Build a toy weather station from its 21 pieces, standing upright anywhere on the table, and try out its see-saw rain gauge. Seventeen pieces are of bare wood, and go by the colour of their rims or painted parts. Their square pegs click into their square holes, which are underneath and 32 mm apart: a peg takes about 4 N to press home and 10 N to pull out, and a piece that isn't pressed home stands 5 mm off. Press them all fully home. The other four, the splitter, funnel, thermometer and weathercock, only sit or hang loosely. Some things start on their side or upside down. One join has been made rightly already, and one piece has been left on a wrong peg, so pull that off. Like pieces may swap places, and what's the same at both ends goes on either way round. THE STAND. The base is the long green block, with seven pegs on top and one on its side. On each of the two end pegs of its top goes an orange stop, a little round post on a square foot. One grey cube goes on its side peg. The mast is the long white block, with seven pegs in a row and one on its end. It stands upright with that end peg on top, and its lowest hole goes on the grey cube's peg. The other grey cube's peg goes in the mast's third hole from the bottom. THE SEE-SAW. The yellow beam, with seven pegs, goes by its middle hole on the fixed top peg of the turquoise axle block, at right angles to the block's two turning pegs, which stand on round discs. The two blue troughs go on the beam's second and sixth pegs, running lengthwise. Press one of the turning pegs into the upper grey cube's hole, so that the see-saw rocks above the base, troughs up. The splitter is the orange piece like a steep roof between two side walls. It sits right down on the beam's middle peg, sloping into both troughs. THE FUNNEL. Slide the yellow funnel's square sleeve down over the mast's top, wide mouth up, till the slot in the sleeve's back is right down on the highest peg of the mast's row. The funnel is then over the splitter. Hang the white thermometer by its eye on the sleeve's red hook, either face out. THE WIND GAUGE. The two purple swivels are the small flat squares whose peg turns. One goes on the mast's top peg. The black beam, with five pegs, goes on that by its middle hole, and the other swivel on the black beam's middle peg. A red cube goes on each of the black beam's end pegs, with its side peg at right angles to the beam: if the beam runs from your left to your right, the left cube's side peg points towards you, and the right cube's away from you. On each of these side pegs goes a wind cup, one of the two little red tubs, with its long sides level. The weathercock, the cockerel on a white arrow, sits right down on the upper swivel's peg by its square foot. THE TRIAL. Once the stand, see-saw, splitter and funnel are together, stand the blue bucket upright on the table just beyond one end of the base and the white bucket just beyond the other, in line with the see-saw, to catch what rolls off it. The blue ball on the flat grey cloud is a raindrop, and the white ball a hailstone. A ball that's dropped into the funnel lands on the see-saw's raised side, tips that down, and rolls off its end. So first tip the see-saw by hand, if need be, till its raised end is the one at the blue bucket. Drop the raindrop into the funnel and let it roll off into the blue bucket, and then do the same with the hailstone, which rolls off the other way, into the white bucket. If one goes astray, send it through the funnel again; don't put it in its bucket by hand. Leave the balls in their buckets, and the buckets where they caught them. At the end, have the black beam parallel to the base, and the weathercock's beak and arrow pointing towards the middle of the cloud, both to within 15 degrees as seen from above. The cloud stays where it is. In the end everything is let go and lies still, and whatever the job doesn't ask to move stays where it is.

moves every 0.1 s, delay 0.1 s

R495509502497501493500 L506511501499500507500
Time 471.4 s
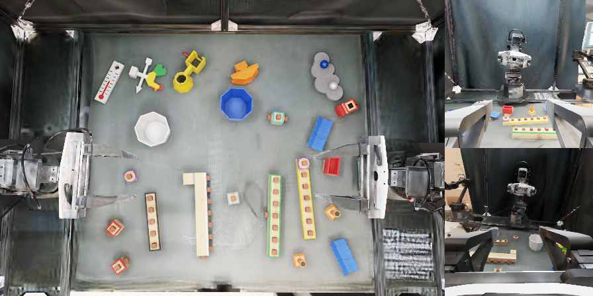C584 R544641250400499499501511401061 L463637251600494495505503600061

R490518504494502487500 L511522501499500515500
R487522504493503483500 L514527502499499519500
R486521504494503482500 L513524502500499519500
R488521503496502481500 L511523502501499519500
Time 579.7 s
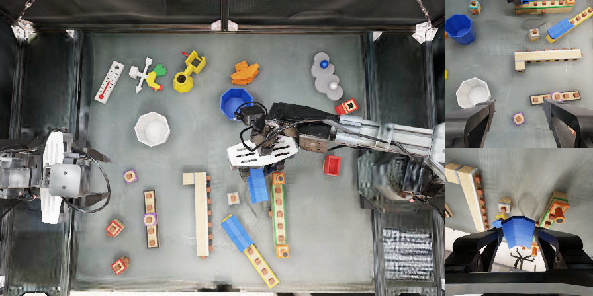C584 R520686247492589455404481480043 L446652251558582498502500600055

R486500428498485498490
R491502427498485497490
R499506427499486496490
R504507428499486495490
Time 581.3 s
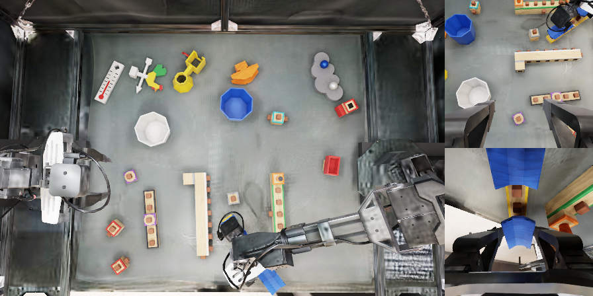C584 R528705190529586459419500442043 L446652251558582498502500600055

R499496497
R498495497
R498496498
R498496498
R498496499
R498496499
R498496499
R498497500
R498497500
R498497500
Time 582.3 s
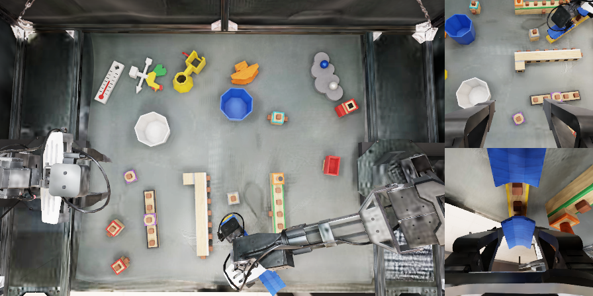C584 R529705189529586458419499442043 L446652251558582498502500600055

R499498500
R498499500
hold
hold
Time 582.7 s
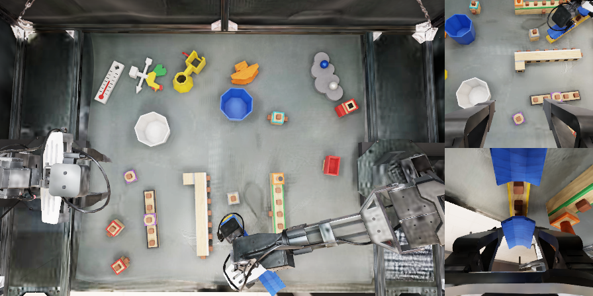C584 R528704189528586458419499442043 L446652251558582498502500600055

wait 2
R500502501
R500503501501500500490
R500504500502500501490
R499505500
R501505499
R502505499
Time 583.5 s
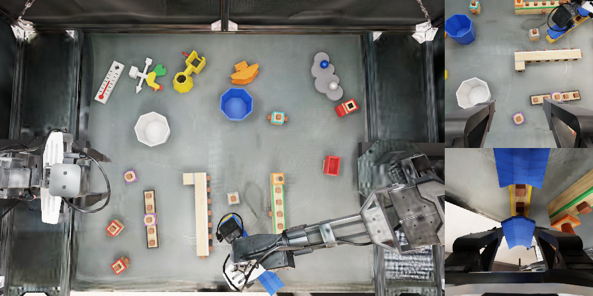C584 R527705189527587459419498442043 L446652251558582498502500600055

R502505500
R503505500
R503504500
R503504500
R503504500
R503504500
R503504500
R502504500
R502503500
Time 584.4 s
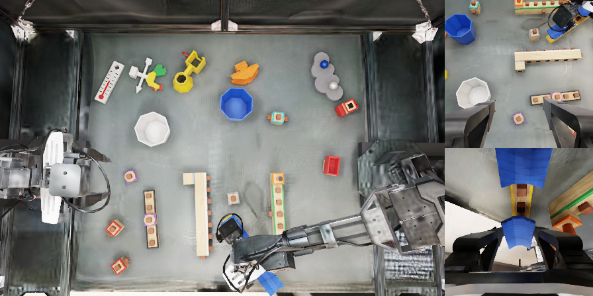C584 R527705189527587459419498442043 L446652251558582498502500600055

R502503500
hold
hold
hold
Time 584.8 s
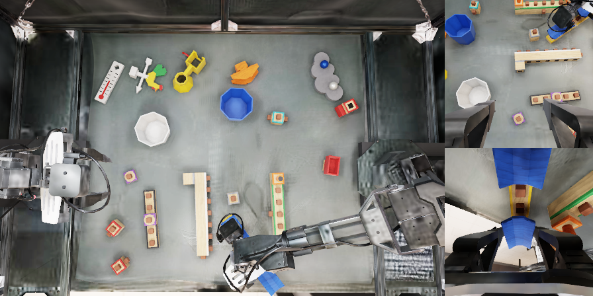C584 R528706189527587460419498442043 L446652251558582498502500600055

hold
R501500503
R500500505
R500502505
R499503504
R499504503
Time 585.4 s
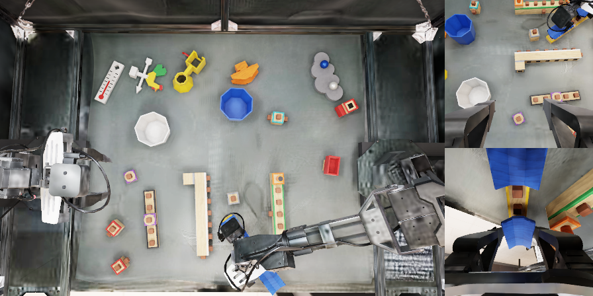C584 R529707189528587460419499442043 L446652251558582498502500600055

R499504504
R499505504
R499506505
R499506505
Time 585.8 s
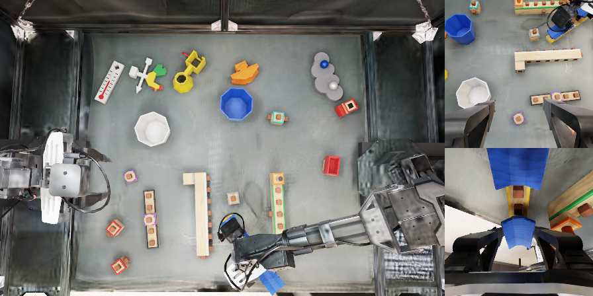C584 R528707189528587459419498442043 L446652251558582498502500600055

R499506505
R499506506
R499505505
R499506505
R499506505
R499506505
R499506505
R499506505
R499506505
R499506505
R499506505
R499506505
R499506505
R495503505501499501490
R491500504501497501490
R493499505501502501490
R496498505501507501490
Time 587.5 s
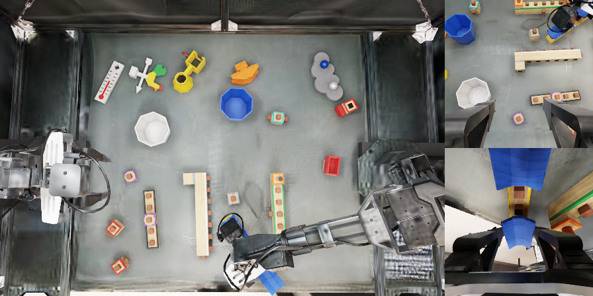C584 R528707189528587459419499441043 L446652251558582498502500600055

R494499504500505502490
R491500503500501502490
R490501503500499501490
R493502504
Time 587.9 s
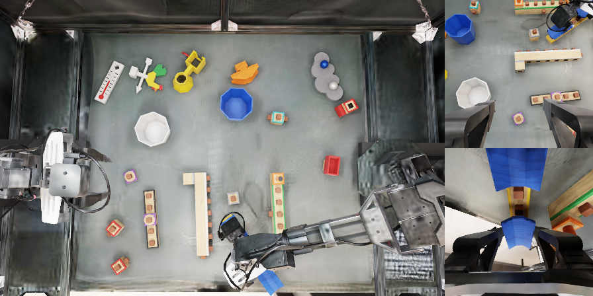C584 R528707189527587459417499444043 L446652251558582498502500600055

R497504504500499500490
R498504505
R498504505
R497504505
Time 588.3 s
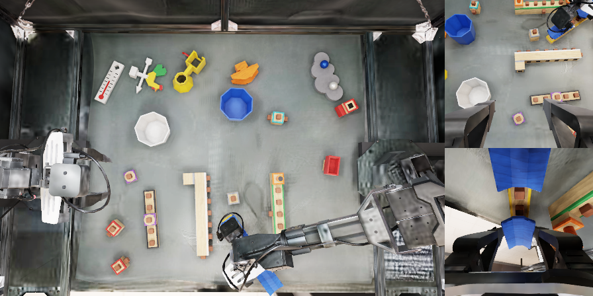C584 R527707189527587459418499443043 L446652251558582498502500600055

R497504505
R497504505
R498504504
R498504504
R498504505
R498504505
R498504505
R498504505
R498504505
R498504505
R498504505
R497501506501503501490
R496498507501505502490
R495499506500500502490
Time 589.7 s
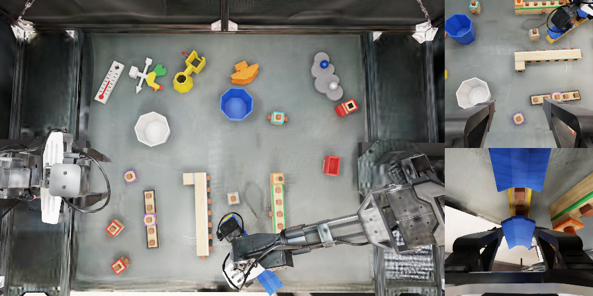C584 R527707189527587458417498444043 L446652251558582498502500600055

R493500505500494502490
R496499505500498501490
R499495504500504501490
R501495505500507501490
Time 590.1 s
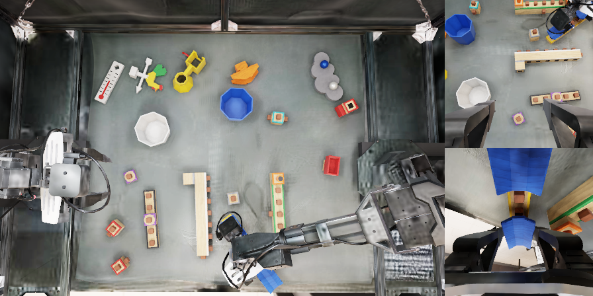C584 R527708190527587460419499442043 L446652251558582498502500600055

R499494504500503501490
R497496502499498501490
R498497503
R500499503500499500490
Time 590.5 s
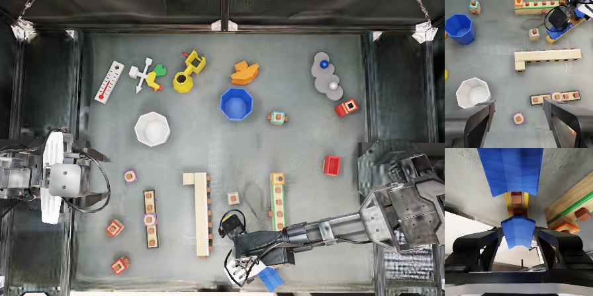C584 R528708190527587459417499444043 L446652251558582498502500600055

R500500503
R500499503
R500499503
R500499503
R499499503
R500499503
R500499502
R499499502
R499499502
R499499502
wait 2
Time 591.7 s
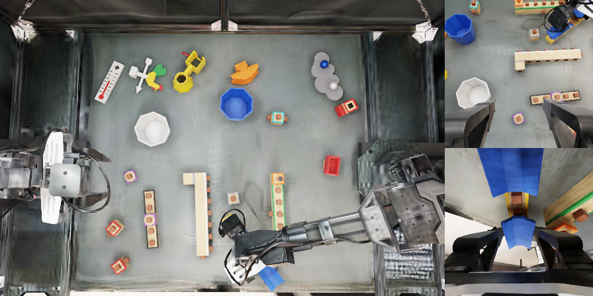C584 R529708191527587460418499443043 L446652251558582498502500600055

hold
R500505504502499501490
R501512508504498501490
R501516511506496501490
R501519514507496501490
R502517512506497500490
R502516510505497500490
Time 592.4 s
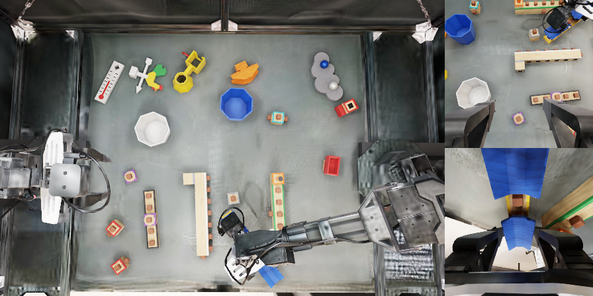C584 R528709193526589463419500441043 L446652251558582498502500600055

R503516510505498500490
R502515509504498500490
R502515509504498499490
R502507500500501498490
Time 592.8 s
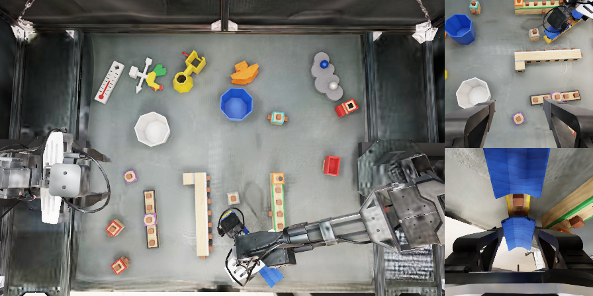C584 R528709193526589464419499441043 L446652251558582498502500600055

R501498490495503497490
R501500491496503497490
R501501492497501498490
R502502493
R503502494
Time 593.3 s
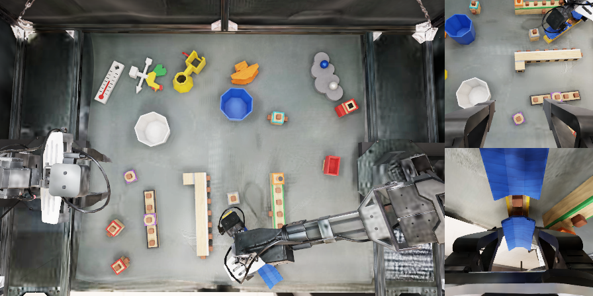C584 R528709192526588460418499443043 L446652251558582498502500600055

R502501494
R502502495
R501501496
R501501496
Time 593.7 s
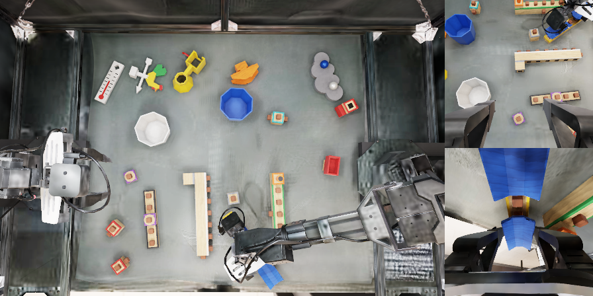C584 R528709192527588460417499444043 L446652251558582498502500600055

R501501497
R501501497
R501501497
R500501498
R501501498
R501500498
R501501498
R501501498
R501501498
R501501498
R501501498
R501506505503498501490
R501512512506496501490
R501517518509495502490
R501520524511494502490
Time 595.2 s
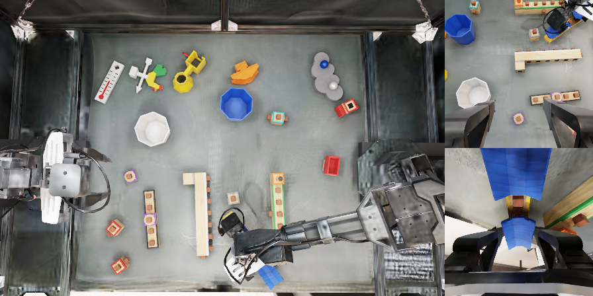C584 R528709192527588461418499442043 L446652251558582498502500600055

R501519523509495501490
R501519522508497500490
R502519522507498500490
R502519521506498499490
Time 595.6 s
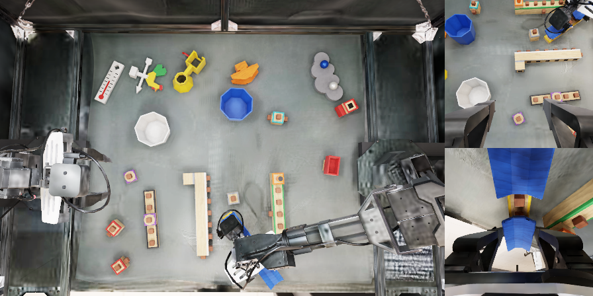C584 R528710192526590464420499440043 L446652251558582498502500600055

R501508509500502498490
R500497496494505497490
R500498496495505497490
R500500499498503498490
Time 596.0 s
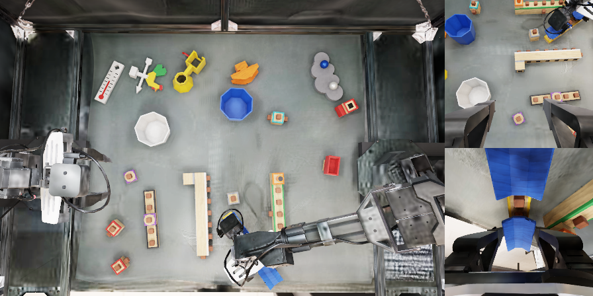C584 R528710192527588461419499441043 L446652251558582498502500600055

hold
R501500502
R501500502
R501500502
R501500502
R501500502
R500500502
R500500503
hold
R500499502
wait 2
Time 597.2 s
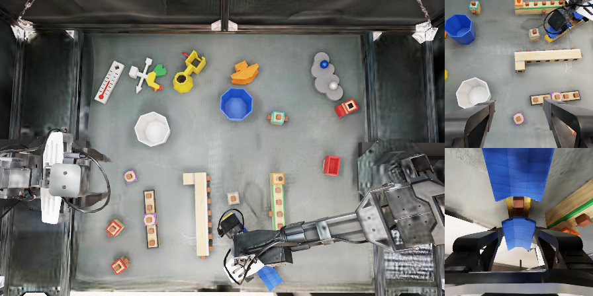C584 R528710191527587460418499443043 L446652251558582498502500600055

R500499501500500500519 L498509495499499504500
R500500501500500500519 L496518491497498507500
R493488502499500502513 L494524482495496509500
R487477503498501504500 L492524476493495509500
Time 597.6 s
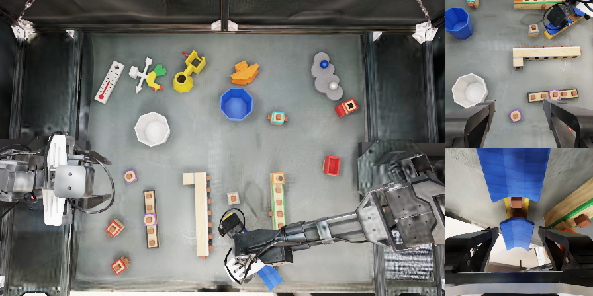C584 R529710191528587460418500443059 L445655249554584498500503600055

R484467508499500505500 L491524465491493510500
R483460513499500505500 L490526459490492511500
R490459521500497509500 L486534451491490514500
R495459527500494513500 L484541447493488516500
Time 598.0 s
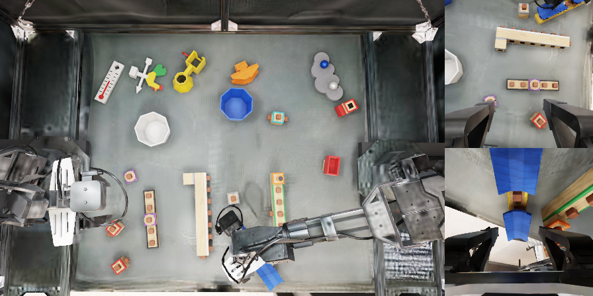C584 R527702195526588460419498442060 L442663237544589493487515598055

R502452535501488520500 L483546443496487516500
R506446541502485524500 L483548443499486516500
R512443546504484528500 L483547444502486514500
R515443548506483530500 L484545446503486512500
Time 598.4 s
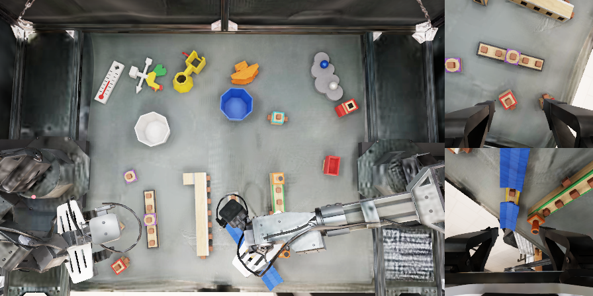C584 R528686207511593464431481430060 L436679216526596495465514592055

R521448549508483530500 L487538449504488508500
R524451549510483529500 L489533453505489506500
R528458548513483527500 L491527460505491503500
R531463547515484526500 L492522466504492502500
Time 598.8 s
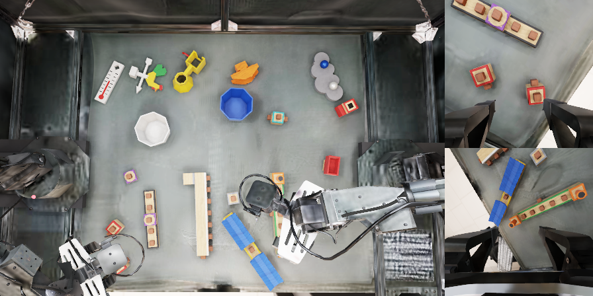C584 R537667224484595473458469415060 L431694199516599505448504586055

R532470544517485525500 L494517474503494500500
R532475541517486523500 L496513480503495500500
R528482536517488519500 L499511489502497499500
R525487532516490516500 L501510495
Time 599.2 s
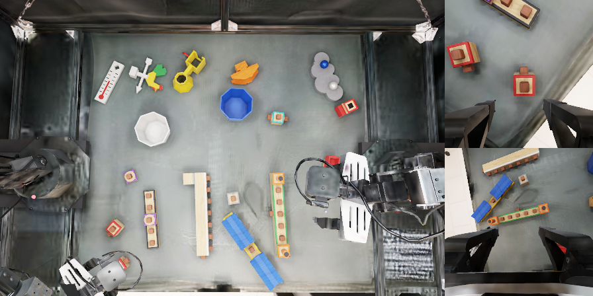C584 R550655239459590486485479403060 L429701191513598511442499581055

R520491525514493512500 L502505499
R516494521513494510500
R511497515510496507500 L500498501
R507498512508497505500 L500497501
